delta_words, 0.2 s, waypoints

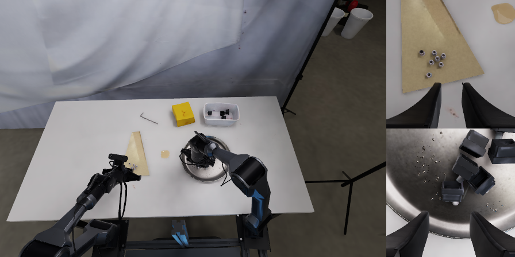R 17 955 402, -1 100 2, 90 2 -43, 41. L -295 907 343, 11 85 52, 98 -1 -19, 20. Camera 1026, 0 85 53, 100 0 0

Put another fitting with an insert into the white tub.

R down 1 near 7 tipnear 1 open 1 L right 0 tipaway 0 open 1
